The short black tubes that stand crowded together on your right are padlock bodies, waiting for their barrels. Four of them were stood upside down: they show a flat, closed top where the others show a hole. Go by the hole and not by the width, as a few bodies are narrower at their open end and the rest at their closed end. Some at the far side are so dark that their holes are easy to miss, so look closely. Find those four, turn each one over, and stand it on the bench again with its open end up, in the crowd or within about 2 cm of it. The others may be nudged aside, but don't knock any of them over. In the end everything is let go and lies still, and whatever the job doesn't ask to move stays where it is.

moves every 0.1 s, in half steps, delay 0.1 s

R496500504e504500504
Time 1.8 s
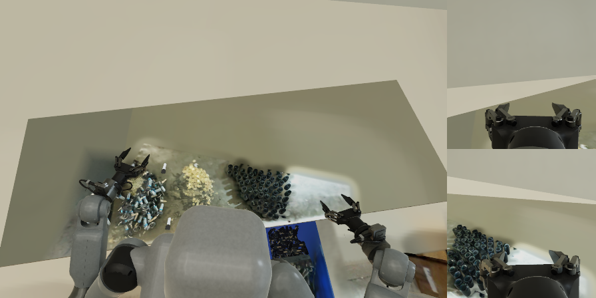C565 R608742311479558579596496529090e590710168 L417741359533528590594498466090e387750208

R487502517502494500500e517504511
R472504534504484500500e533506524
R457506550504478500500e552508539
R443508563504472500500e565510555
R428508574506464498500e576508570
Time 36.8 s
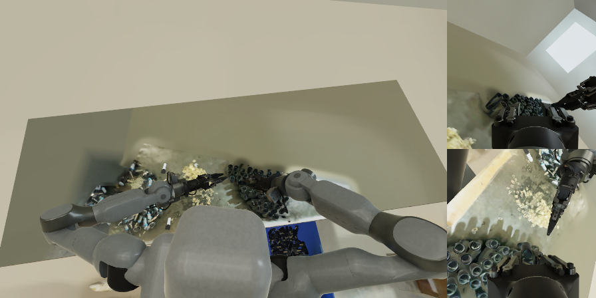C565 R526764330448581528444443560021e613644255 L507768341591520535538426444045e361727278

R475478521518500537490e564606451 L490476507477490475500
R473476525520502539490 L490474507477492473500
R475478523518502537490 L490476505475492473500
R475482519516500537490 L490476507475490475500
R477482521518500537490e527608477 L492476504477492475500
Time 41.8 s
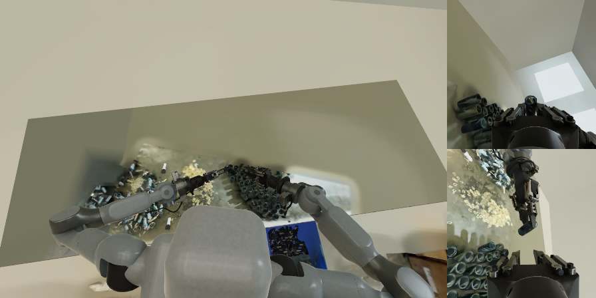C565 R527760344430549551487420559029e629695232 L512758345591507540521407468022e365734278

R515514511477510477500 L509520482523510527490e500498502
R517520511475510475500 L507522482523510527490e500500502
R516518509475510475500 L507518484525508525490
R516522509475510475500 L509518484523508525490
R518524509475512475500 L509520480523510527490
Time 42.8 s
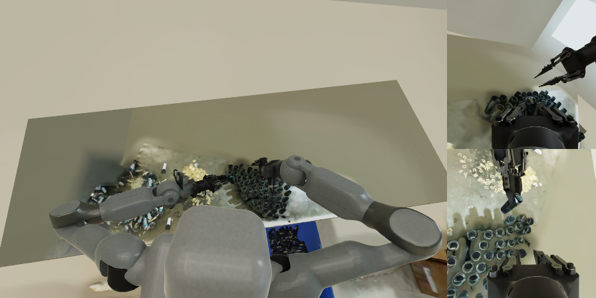C565 R537771349469591529483464592029e616658269 L515771338586537536551451429022e366732283

R517524513475510475500 L509520480525510525490e512514509
R517524513473512475500 L509522478523510527490e516518509
R517524513473512477500 L509520480521510527490
R515522513475512477500 L511518479523510527490
R517524513475512477500e404468577 L511520479525510525490
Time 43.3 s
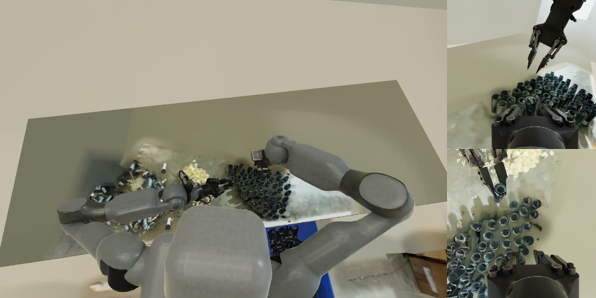C565 R541776350489599510489488599029e602650286 L516777335578548539553480418022e370735287

R509530510485506485500e421476558 L517528483519508519490
R508532508495502490500 L518534493511506513490
R504530498496502496500 L516532499507504512490
R504520500 L508524502506502508490e515498525
R502510500e472486509 L510518501e511492523
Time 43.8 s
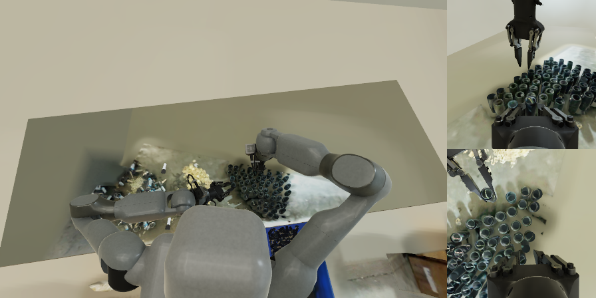C565 R543782352498600501493499600029e590647297 L519784333573554542550499414022e376739291

R502504500e470478506 L508520504
R506498502 L506518504
L506514502
L506512502e507494516
Re480486503 L506512500e507490518
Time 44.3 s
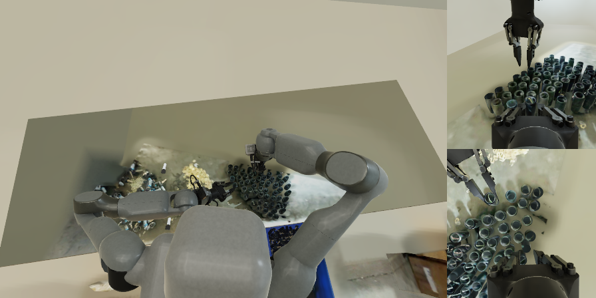C565 R543783352498600501493499600029e586644298 L521787334573554542550500413022e378738295

Re476484503 L504510502
R504498502 L504512502
L504508502
L502506500
hold
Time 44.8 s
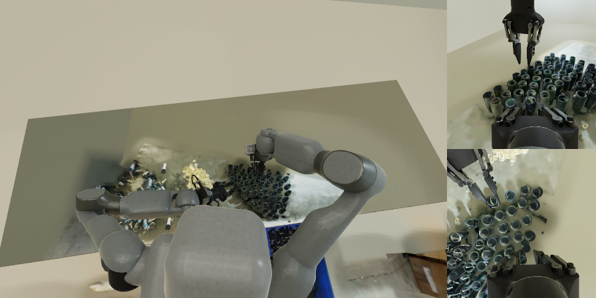C565 R543783352499600501493499600029e584643298 L522789335573554542550500413022e379738297

hold
hold
hold
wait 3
R500504500
R500508502 L500502500
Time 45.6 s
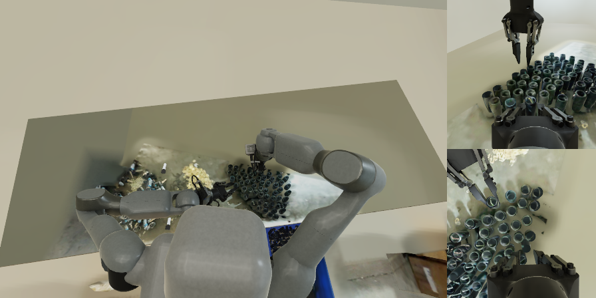C565 R543783352498600501493499600029e583643298 L522789334573554542550500413022e379738297

R498512500 L500504500
R498514498e483500511 L500504500
R500510498e480496509
R504510500 L500504498e503490512
R502508502 L500504498e503488514
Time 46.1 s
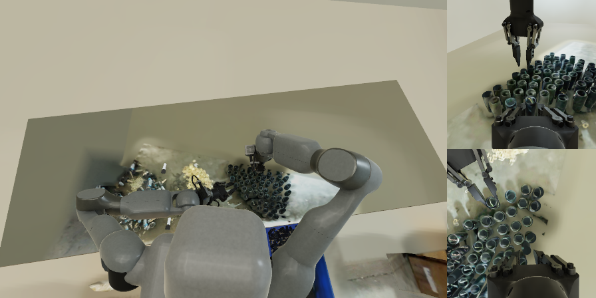C565 R543785352498600501493499600029e581643300 L522790334573554542550500413022e379738297

R500512498 L500504502
R500514498 L500504504
R500510498
R500510498e486498507 L498502502
R500512498e484498509 L500502502
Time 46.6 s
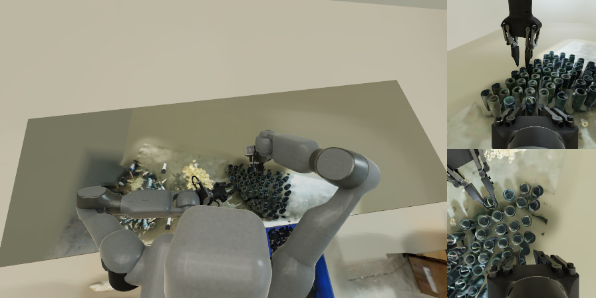C565 R542787352498600501493499600029e580643301 L523791334573554542550500413022e379736299

R504512498 L500504502
R502512500 L500504500e503492510
R500510498 Le503490512
R500510496 L500502502
R500512498 L500502504
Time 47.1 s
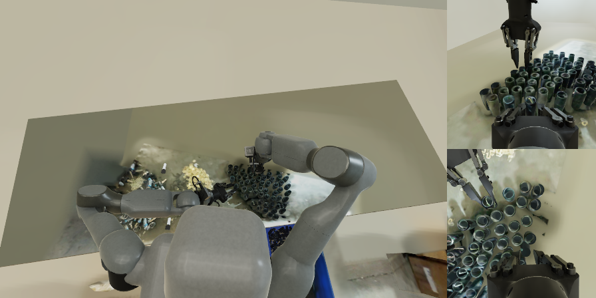C565 R543789353498600501493499600029e579644302 L523792334573554542550500413022e380736300

R500514496 L500504504
R500514498 L500504502
R502510498
R502506498 L498504502
L498506502
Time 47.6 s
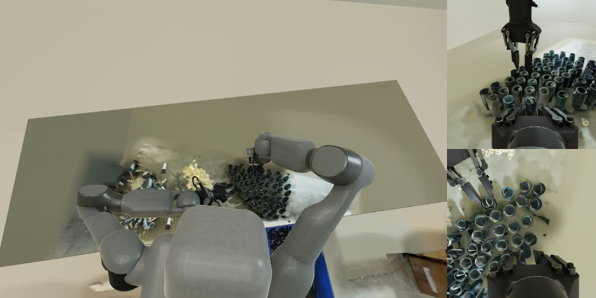C565 R543791352498600501493499600029e579645303 L523792334573554542550500413022e380736300

L498510500
L498512498
L498512498
L500500500500500500490
hold
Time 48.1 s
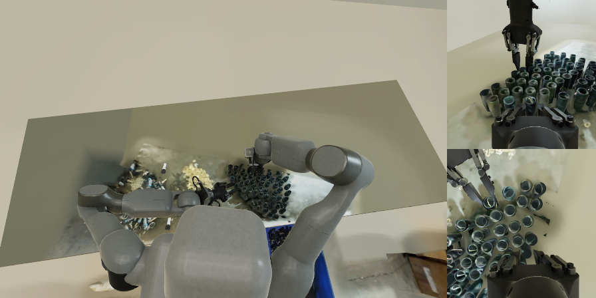C565 R543792352498600501493499600029e579645303 L523792335574553542550500413022e380736300

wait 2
R500500500500500500471 L500502500500500500514
R500500500500500500471 L500502500500500500511
R500500500500500500480 L500502500500500500509
R500500500500500500480
R500500500500500500480
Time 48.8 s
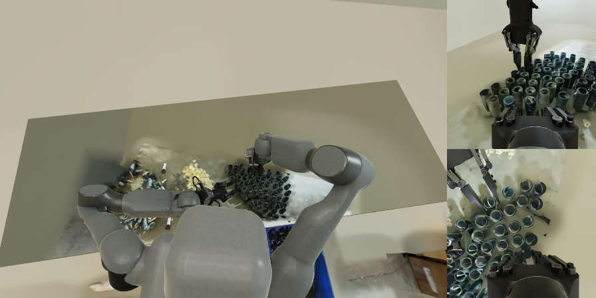C565 R543792352498600501493499600021e579644302 L523792335574553542550500413032e379735299

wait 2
R500476500 L484488491
R500454500 L469478482
R500432504 L465468478496500496500
R498424504 L467462478494498492500
R496438504 L473466487496498492500
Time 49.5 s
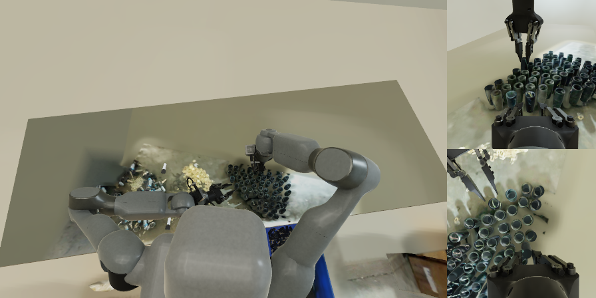C565 R543781352499600500493500600021e580639297 L516788331574553542551497414032e373731295

R488444503511496509490 L486468497487496483500
R480444497519490517490 L490468507479494475500
R476454495525488521490 L487470515477492473514
R476468491527488523490 L487472519477490473514
R475478485527486525490 L487474519477490475510e480496469
